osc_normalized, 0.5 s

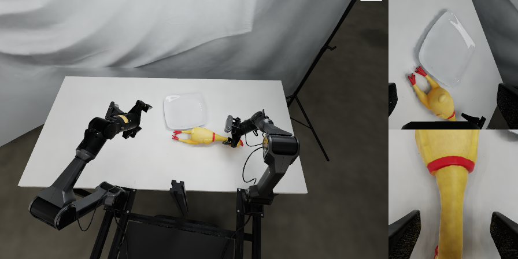R 312 -199 59, 7 52 -85, 98 -21 -5, 70. L 277 175 285, 63 -32 -71, 54 -48 70, 100. Camera -158 -43 991, 48 1 -88, 2 -100 0

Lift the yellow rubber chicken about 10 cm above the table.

[0.004, 0.055, -0.096, 0.000, 0.000, 0.000, -0.41, 0.000, 0.000, 0.000, 0.000, 0.000, 0.000, -1.00]
